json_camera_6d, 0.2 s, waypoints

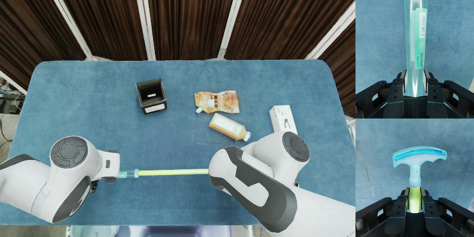R 160 178 739, -26 37 89, 3 93 -37, 16. L -277 188 734, -18 37 91, 4 93 -37, 26. Camera 838, 0 -38 -93
{"right": {"position": [0.160, 0.178, 0.739], "rotation": [0.965, 0.069, 0.254, 0.032, 0.927, -0.374], "gripper": 0.016}, "left": {"position": [-0.277, 0.188, 0.734], "rotation": [0.983, 0.032, 0.180, 0.037, 0.928, -0.370], "gripper": 0.026}}

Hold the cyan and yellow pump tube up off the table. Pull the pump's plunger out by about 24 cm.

{"right": {"position": [0.151, 0.184, 0.760], "rotation": [0.965, 0.070, 0.253, 0.031, 0.926, -0.375], "gripper": 0.000}, "left": {"position": [-0.275, 0.196, 0.755], "rotation": [0.983, 0.036, 0.178, 0.035, 0.926, -0.377], "gripper": 0.000}}
